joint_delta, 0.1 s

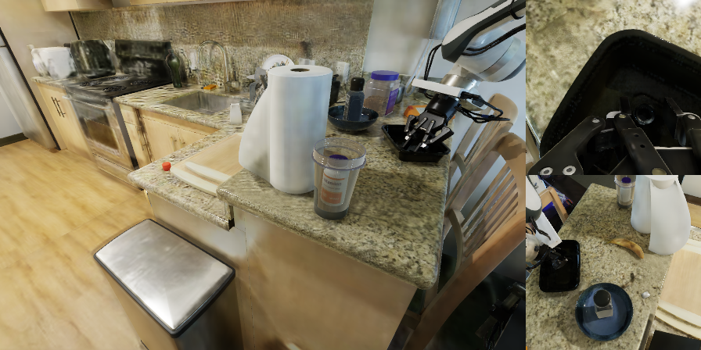R joints -25 20 -6 -107 36 112 54, 556 -198 24, 13 51 -85, 97 -25 0, 37. Camera 261 574 377, 69 -49 -53, -59 -80 -2

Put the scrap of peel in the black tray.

R502489498505489488504499
